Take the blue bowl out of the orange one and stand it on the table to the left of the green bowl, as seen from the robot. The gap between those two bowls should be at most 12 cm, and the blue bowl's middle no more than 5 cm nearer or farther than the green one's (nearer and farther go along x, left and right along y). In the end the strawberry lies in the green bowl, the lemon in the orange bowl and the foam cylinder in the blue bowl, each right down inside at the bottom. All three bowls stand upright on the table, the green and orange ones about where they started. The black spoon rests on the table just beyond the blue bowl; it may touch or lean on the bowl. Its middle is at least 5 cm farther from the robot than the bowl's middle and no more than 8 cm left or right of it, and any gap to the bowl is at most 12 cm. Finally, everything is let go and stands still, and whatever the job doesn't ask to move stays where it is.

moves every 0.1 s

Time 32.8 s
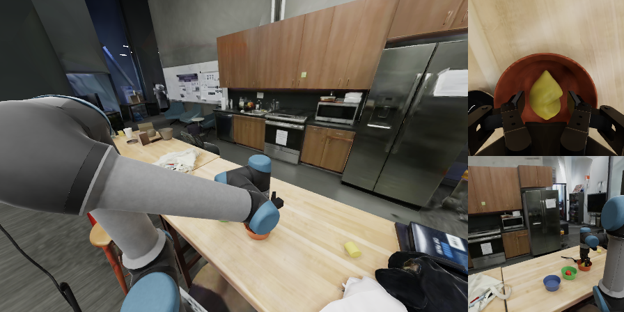C526 R518637362500600500416500446055

R500483500
R501482501
R501485501
R501484501
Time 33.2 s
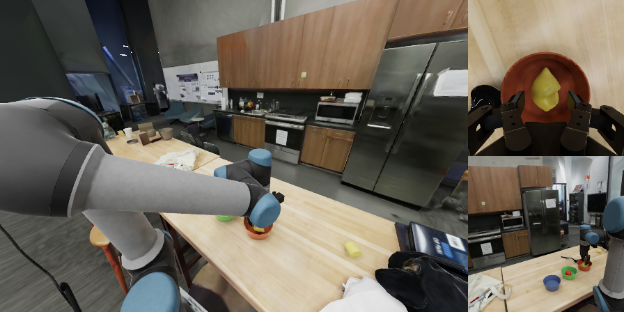C526 R518632362499600500416499446055

R501483500
R501484500
R501491500
R501496501
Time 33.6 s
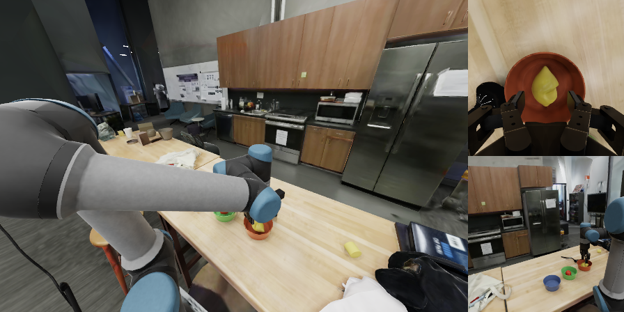C526 R518629362499600500416499446055

R501498501
R501498501
R501498500
R501498500
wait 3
R511497500500502500500
R541493498500508500500
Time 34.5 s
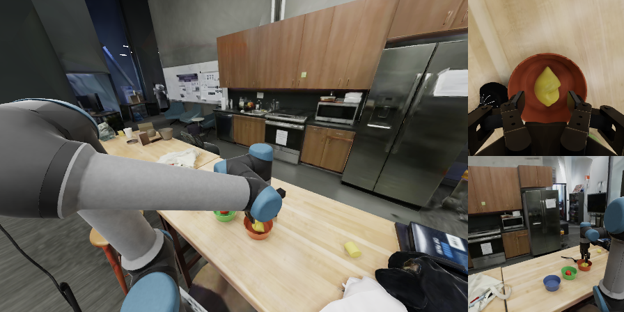C526 R519628362500600500415500447055

R582489492500515500500
R618490481500522500500
R638494466500527500500
R641503450500528501500
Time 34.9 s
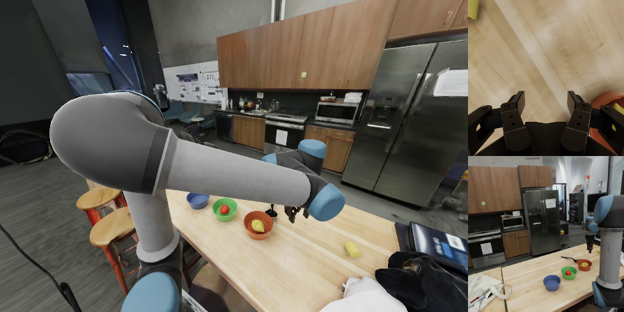C526 R563624354500600500404500473055

R629510440500526501500
R604514442500521501500
R565512458500514500500
R528507480500507500500
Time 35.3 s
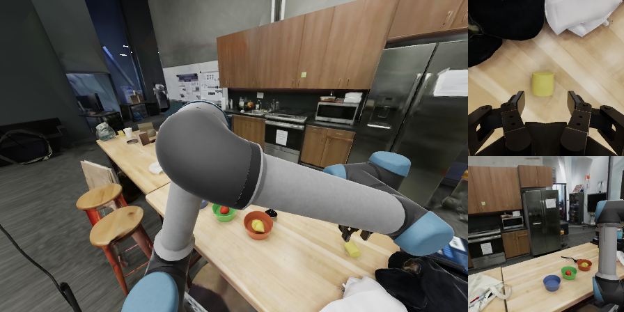C526 R596627336500600500400500496055

R506504495
R500502500
R500502500
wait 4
R500507500
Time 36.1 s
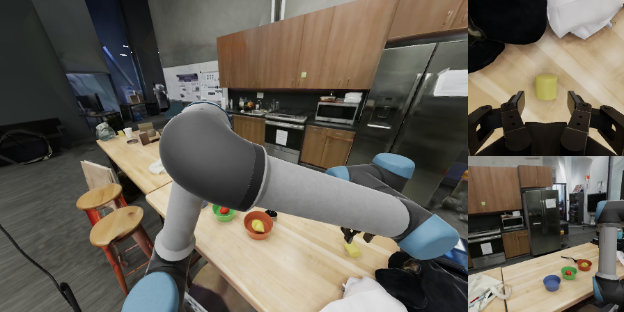C526 R598628335500600500400500498055

R500513500
R500517500500501500500
R499514500
R499514500
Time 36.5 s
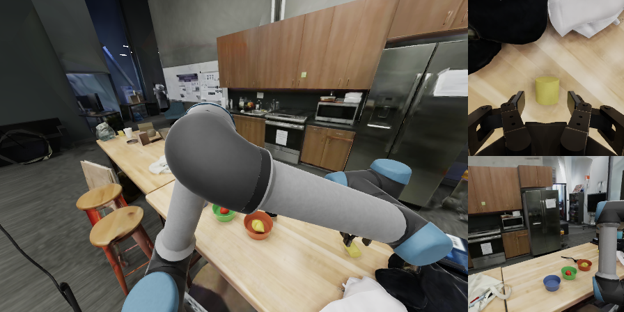C526 R598633335500600500400500499055

R499516500
R499518500
R498519500
R498518500
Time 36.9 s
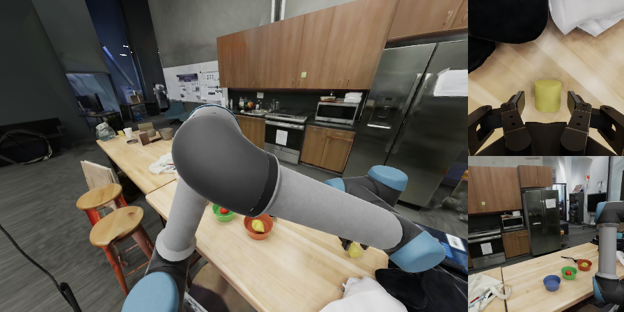C526 R598638335500600500400500499055

R498514500
R498507500
R498503500
R498502500
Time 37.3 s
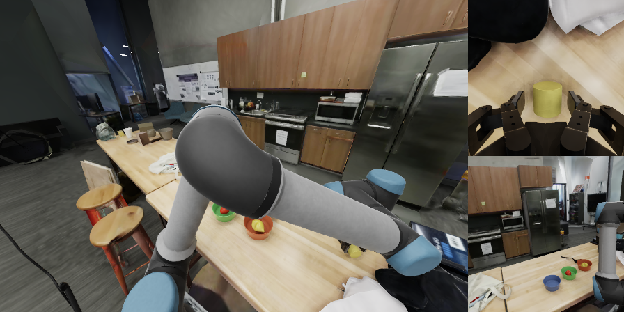C526 R598640335500600500400500499055

R498502500
R498502500
hold
R500500500500500500460
R500500500500500500460
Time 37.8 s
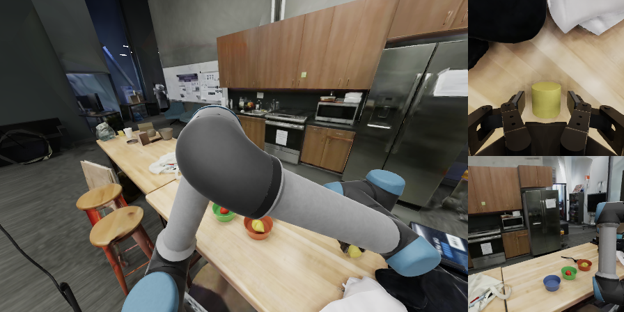C526 R598641335500600500400500499047

R500497500500500500460
R500495500500500500461
R500489500500500500474
R501484500500500500474
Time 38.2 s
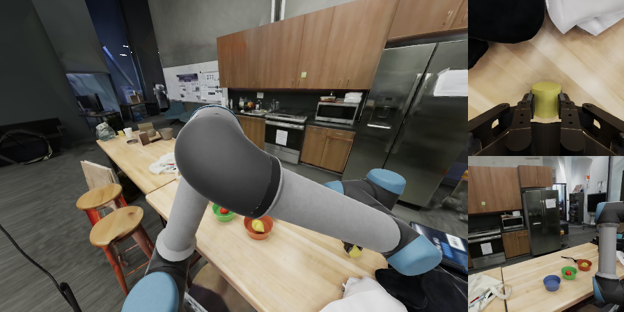C526 R598639335499600500400499499026

R501480500500500500474
R502480501
R502479501
R502479500
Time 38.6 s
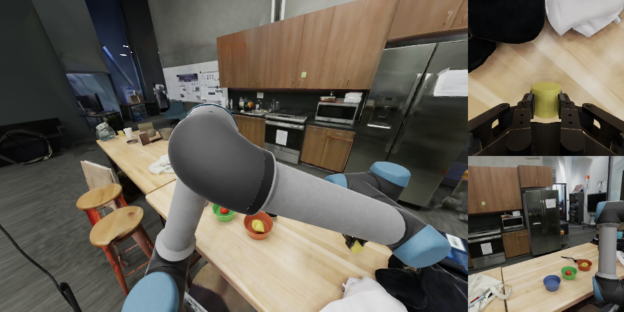C526 R598634335499600500400499499026

R501479500
R502479500
R502478500
R502478500
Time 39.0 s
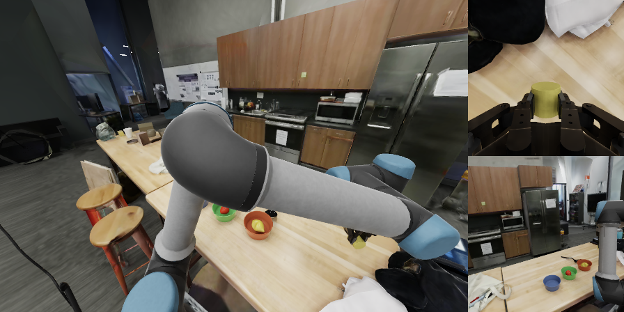C526 R598628335499600500400499499026

R501485500
R502491500
R502495500
R501495500
R501496500
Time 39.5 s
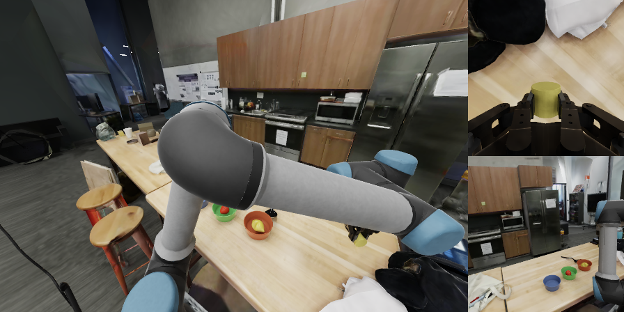C526 R598625335499600500400499499026

R501496500
R501497500
hold
hold
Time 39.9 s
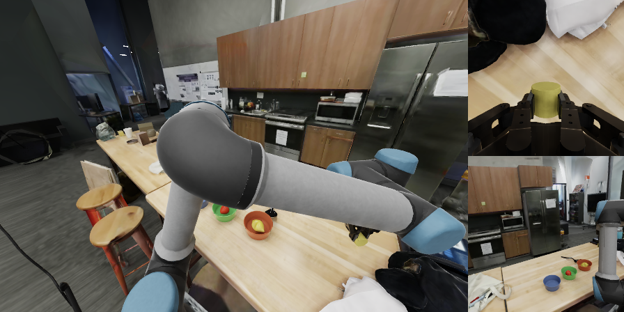C526 R598625335499600500400499499026

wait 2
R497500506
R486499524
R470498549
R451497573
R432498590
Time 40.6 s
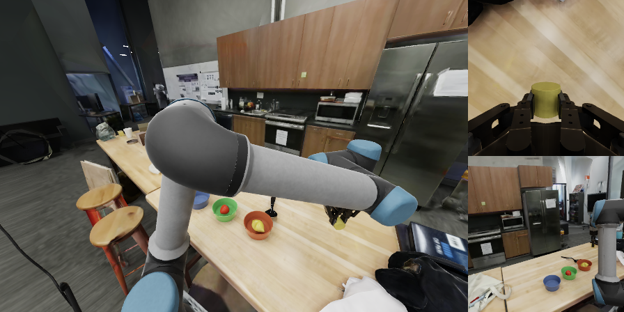C526 R586623354500600500400500499026

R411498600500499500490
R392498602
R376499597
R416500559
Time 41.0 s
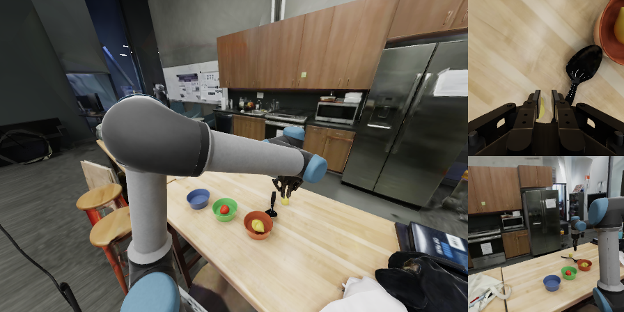C526 R548622390500600500400500498009

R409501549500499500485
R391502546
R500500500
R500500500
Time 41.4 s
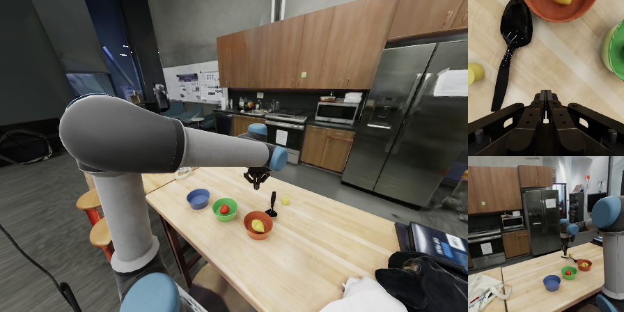C526 R530622399500600500400500497001

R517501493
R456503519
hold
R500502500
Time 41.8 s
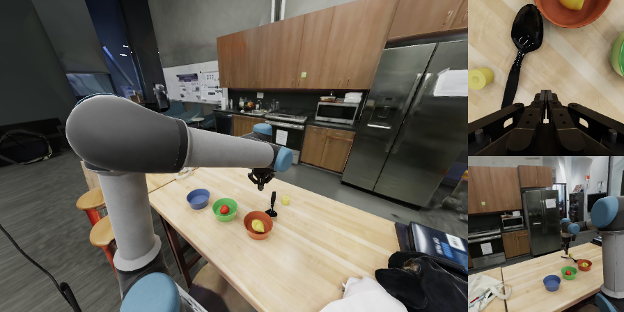C526 R527622401500600500400500497001

hold
hold
R505502499500504500540
R511503499500508500540
R516503499500511500540
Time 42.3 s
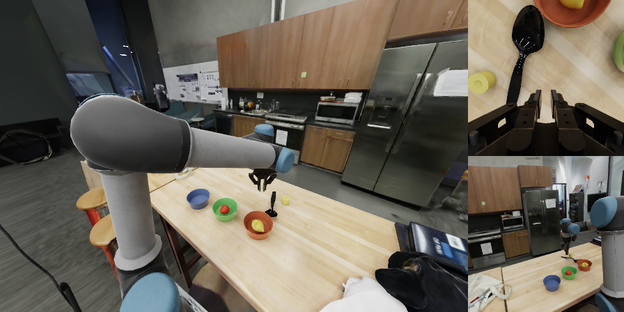C526 R528622401500600500400500501013

R517503500500510500540
R513502500500508500532
R514502500500508500520
R515501500500509500509
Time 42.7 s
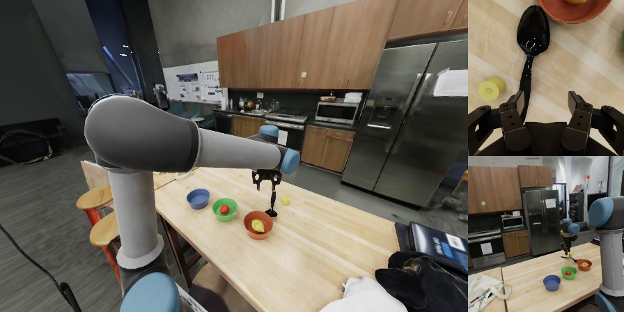C526 R533623400500600500401500513057

R518501500500511500500
R517501500500511500500
R513501500500508500500
R513502500500508500500
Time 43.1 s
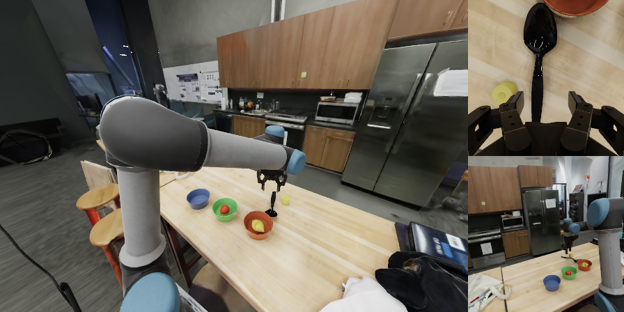C526 R539624400500600500403500525057

R514502500500509500500
R518502500500511500500
R518501500500510500500
R514501500500508500500
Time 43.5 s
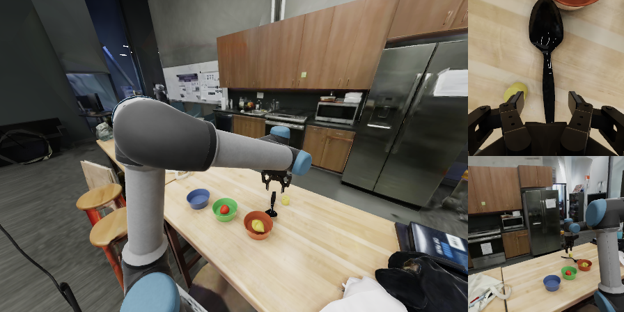C526 R544625400499600500407500536057

R512501499500508500500
R512501499500508500500
R514501500500508500500
R513501500500507500500
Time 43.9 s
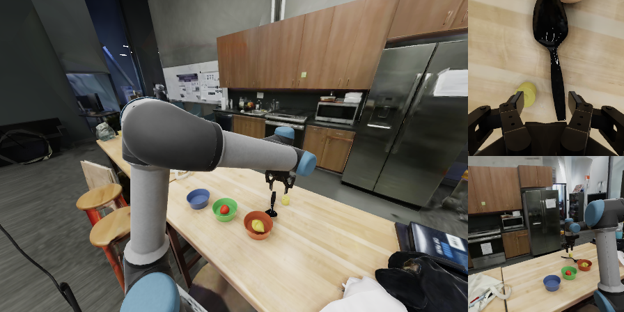C526 R549626400499600500411500546057

R511501500500507500500
R510501499500506500500
R508501500500505500500
R508501500500504500500
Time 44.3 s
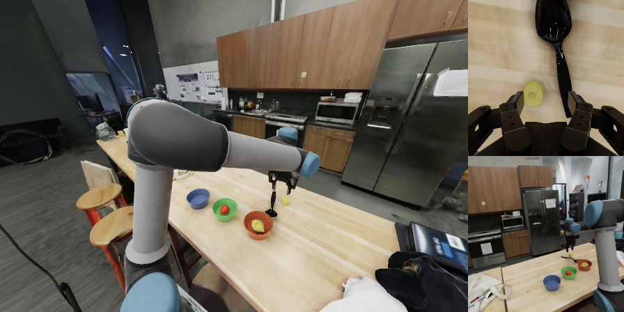C526 R552626400499600500415500553057

R507500500500504500500
R508500500500504500500
R507500500500504500500
R506501500500504500500
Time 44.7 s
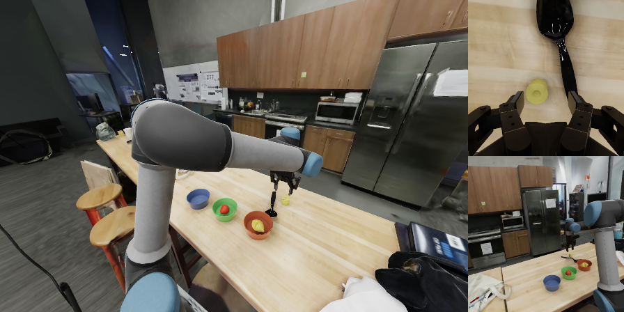C526 R554627400499600500418500557057

R505500500500503500500
R505500500500503500500
R505500500
R505500500500503500500
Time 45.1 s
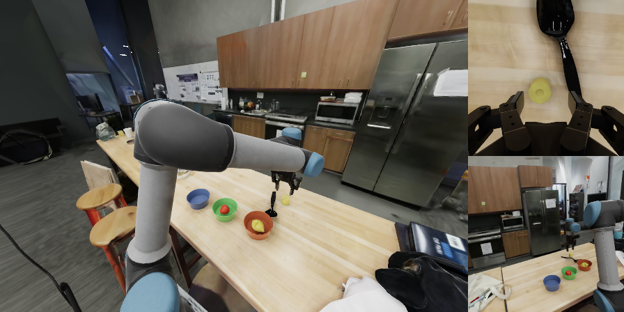C526 R556627400499600500419500559057

R504500500
R504500500500503500500
R504500500
R504500500
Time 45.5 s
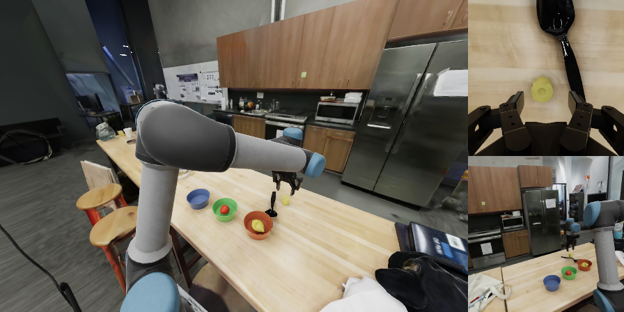C526 R557627400499600500421500561057

R504500500500502500500
R504500500
R504500500500502500500
R504500500500502500500
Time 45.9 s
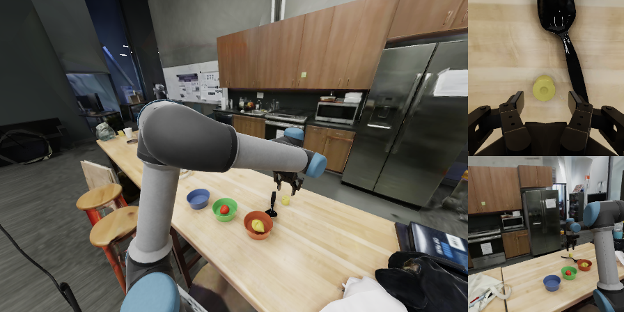C526 R558627400499600500422500563057

R504500500
R504499500501502500500
R503499500
hold
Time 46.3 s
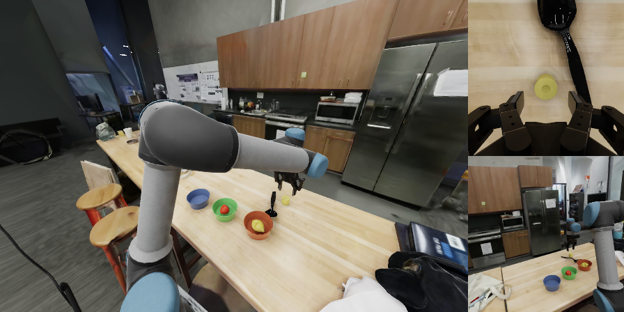C526 R559627400499600500424499564057

hold
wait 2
R500506500
R500512500
R500517499
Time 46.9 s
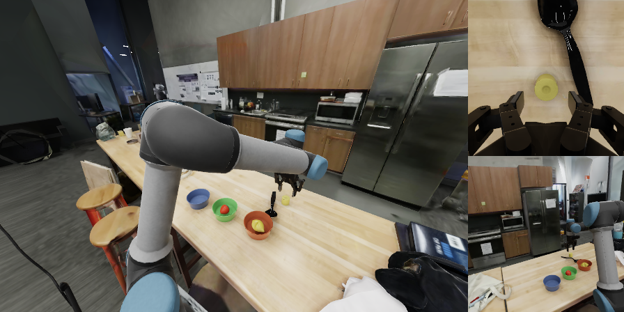C526 R559630400499600501424499565057

R500517499
R499512499
R499513500
R499515500
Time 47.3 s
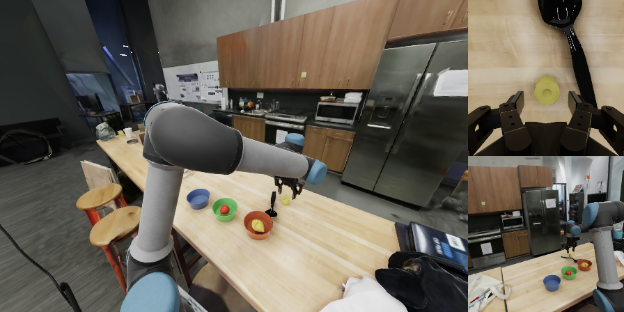C526 R559634400500600501424499565057

R499519499
R498519499
R498519499
R498514500
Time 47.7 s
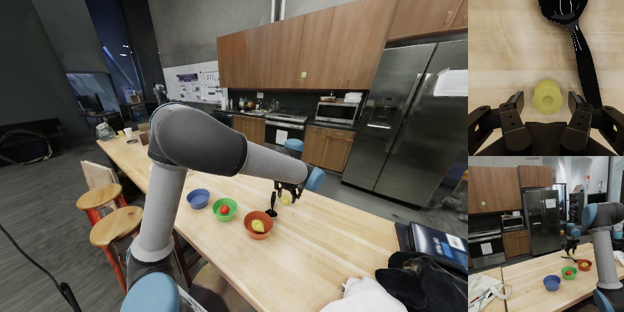C526 R559640400500600501424499565057

R499508500
R499503500
R498502500
R498502500
R499502500
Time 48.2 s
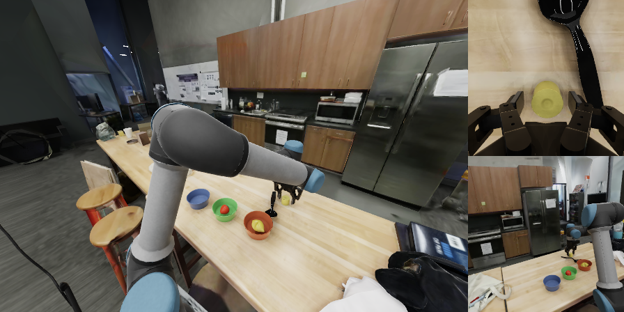C526 R559641400499600501424499565057

R499501500
R499500500499500500460
R499499500499500500460
R500497500500500500460
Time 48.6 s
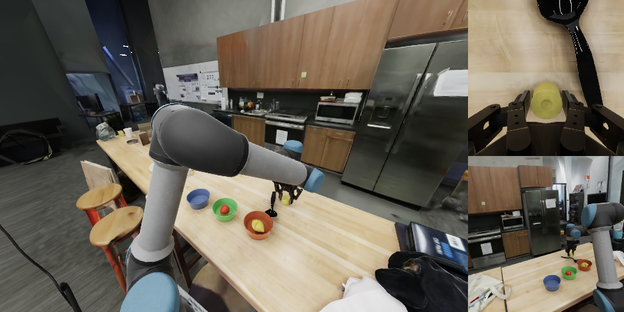C526 R559641400499600500424500565035

R500495500500500500460
R501489500500500499472
R501484500500500499474
R501480500501500499474
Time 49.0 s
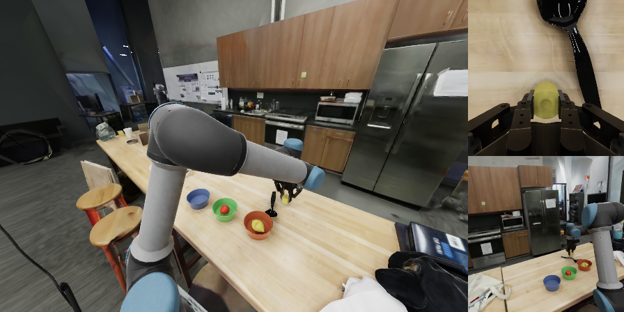C526 R559638399499600500424500565026

R501480501501500500474
R501480500
R502480501
R501480500
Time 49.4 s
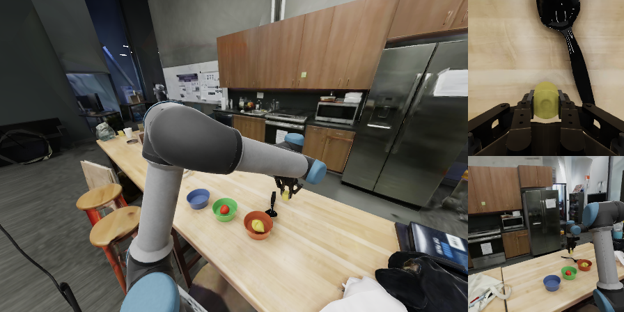C526 R559632399499600500424499565026

R502479501
R501479500
R502479500
R501486500
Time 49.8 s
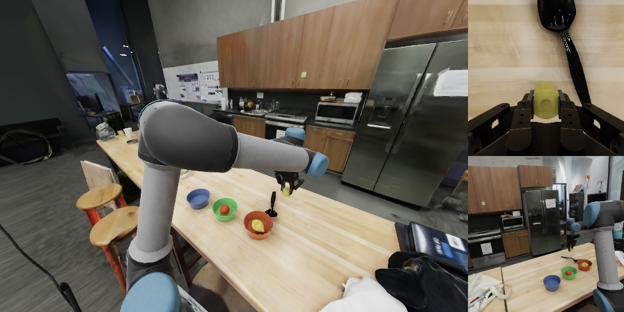C526 R559626399499600500424499565026

R502492501
R501496501
R501496500
R501497500
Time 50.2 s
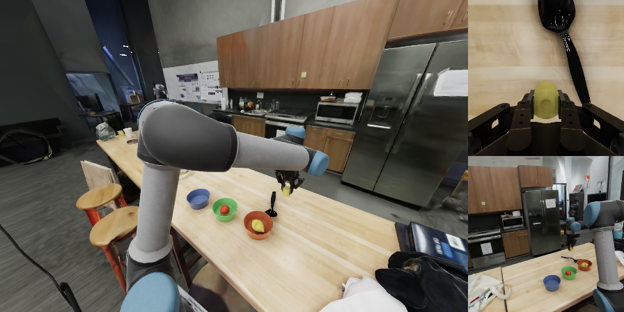C526 R559625399499600500424499565026

R501497500
hold
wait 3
R491499505
R467497516500497500490
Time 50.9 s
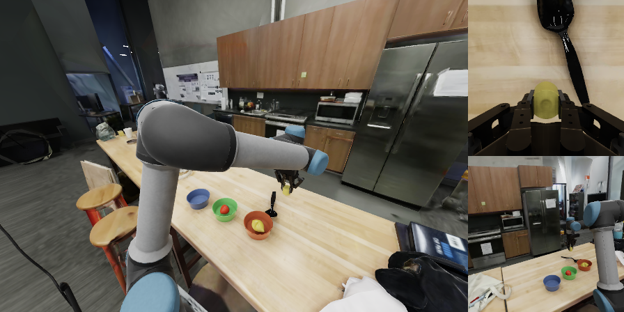C526 R557625401500600501424499564026

R431496530500493500490
R395495538500489500490
R368496537500488500490
R352498528499486500490
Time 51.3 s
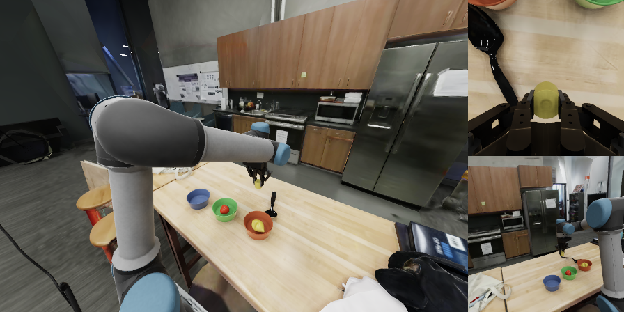C526 R519623413499600500416499554026

R346500513499485500490
R350502496500485500490
R363504482500487500490
R385506474500488500490
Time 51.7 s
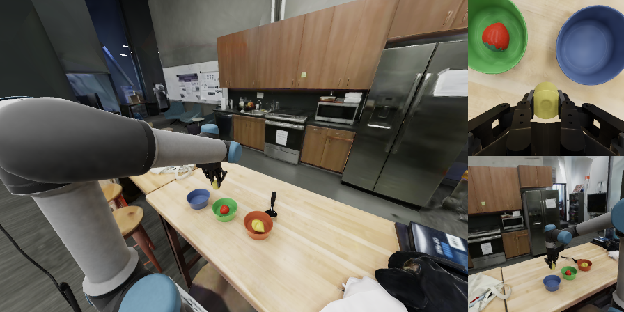C526 R466623412499600500408499538026

R414506474500491500490
R447505480500494500490
R477503490
R494503497
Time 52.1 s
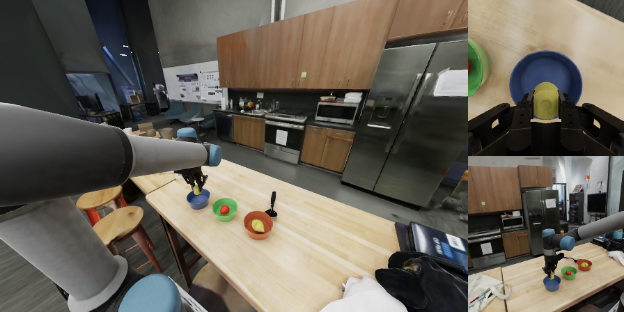C526 R448624406499600500405499531026

R499502499
R499502499
R500502498
R500502499
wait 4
R500507499
R500513499
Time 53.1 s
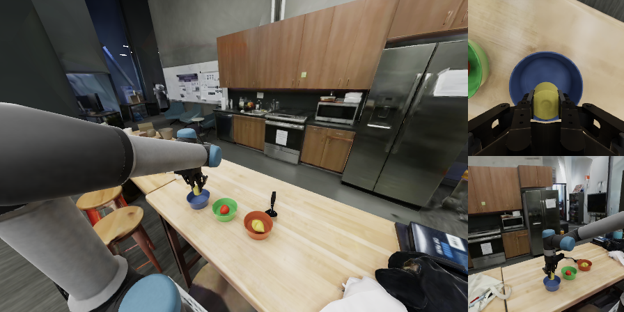C526 R448625406499600500405499531026

R500517500
R500517500
R500513500
R500514499
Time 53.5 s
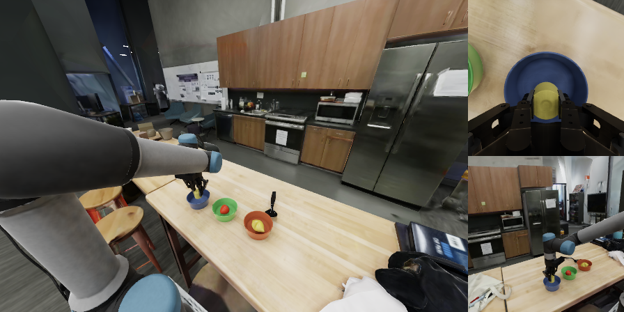C526 R448631406499600500405499531026

R500515499
R500518499
R500517500
R500513500
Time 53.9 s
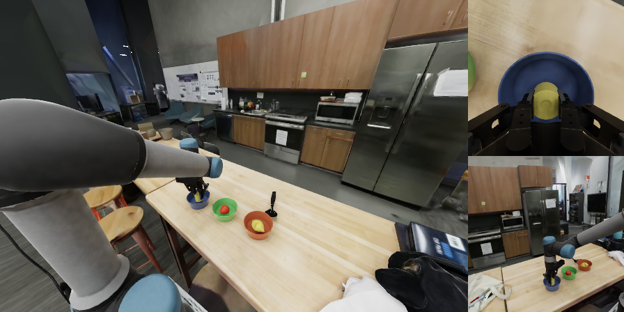C526 R448635406500600500405499531026

R500510499
R500508499
R500506499
R500503499
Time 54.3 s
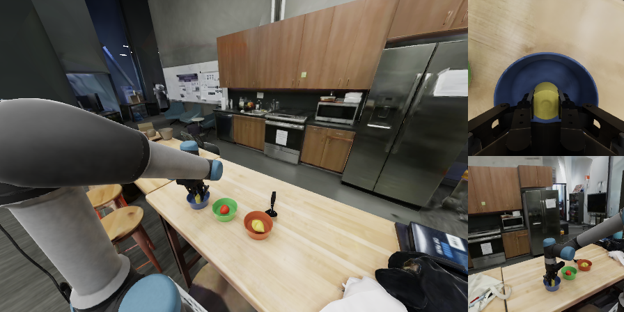C526 R448638406499600500405499531026

hold
hold
R500500500500500500523
R500500500500500500523
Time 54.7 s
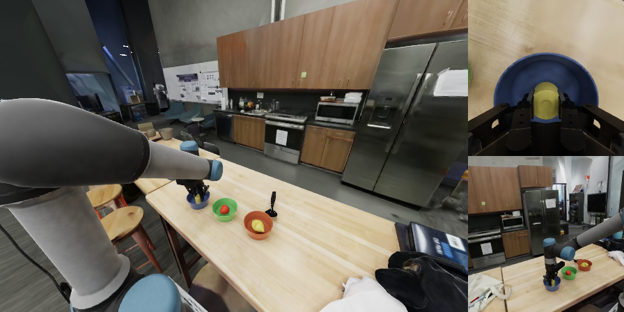C526 R448639406499600500405499531029

R500494500500500500523
R500488500500500500516
R500483500500500500505
R500482501
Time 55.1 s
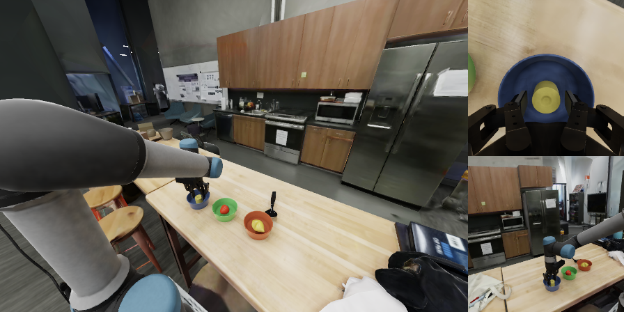C526 R448635406499600500405499531049

R500483501
R501482502501500499493
R501482502501500499493
R500482502500500500493
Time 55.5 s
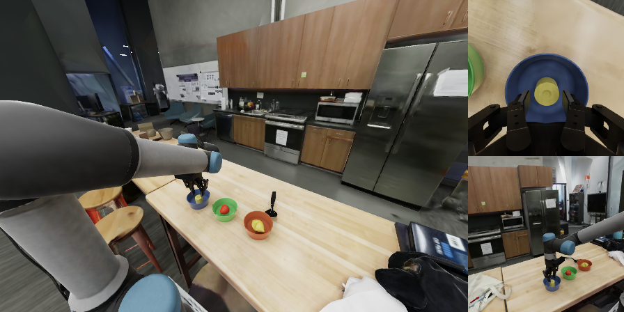C526 R448630406500600500405500531042

R500488502
R500493502
R500497502
R500497502
R500497502
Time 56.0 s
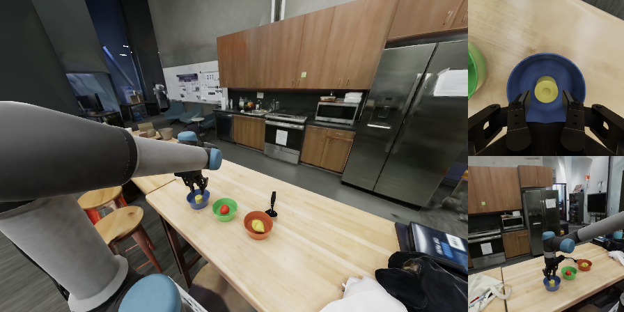C526 R448628406499600499405500531042

R500498501
hold
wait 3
R510500503
R536499510
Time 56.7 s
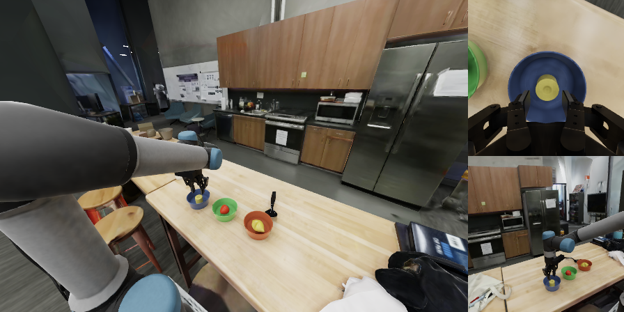C526 R450627407499600500405500531042

R574498516
R611498516
R638499506
R652501492
